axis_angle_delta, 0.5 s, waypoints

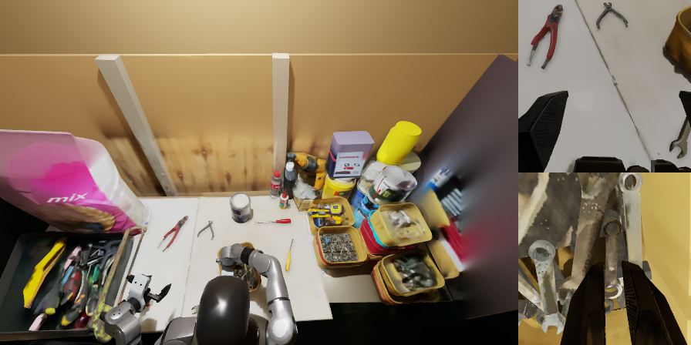R 253 56 37, -2 5 -100, -2 100 5, 11. L 160 291 187, 76 -27 -59, -31 -95 4, 82. Camera -50 -61 1051, 66 0 -75, 3 -100 2

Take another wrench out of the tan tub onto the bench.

right position: 0.1 -0.1 -0.3; rotation: -0.64 -0.76 0.06 0.4; gripper: 1.1
left position: 0.0 0.0 0.0
